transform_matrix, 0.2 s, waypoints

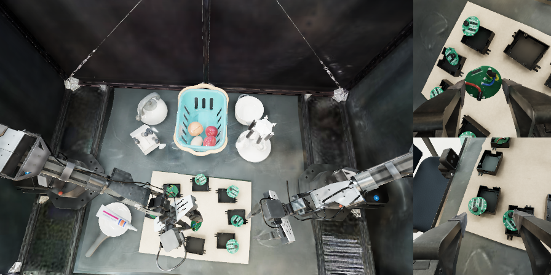R -139 -170 145, -35 73 -58, 94 28 -21, 54. L -134 11 129, -26 -62 -74, -49 75 -45, 41. Camera -149 -20 959, 34 1 -94, 4 -100 1
right matrix: -0.013 0.935 -0.353 -0.139 0.619 0.285 0.732 -0.170 0.786 -0.209 -0.582 0.145; gripper: 0.054
left matrix: -0.831 -0.490 -0.263 -0.134 -0.247 0.749 -0.615 0.011 0.499 -0.446 -0.743 0.129; gripper: 0.041

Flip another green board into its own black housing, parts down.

right matrix: -0.146 0.917 -0.370 -0.147 0.714 0.357 0.602 -0.178 0.684 -0.176 -0.708 0.139
left matrix: -0.835 -0.479 -0.271 -0.155 -0.327 0.828 -0.455 0.009 0.442 -0.291 -0.848 0.117; gripper: 0.030
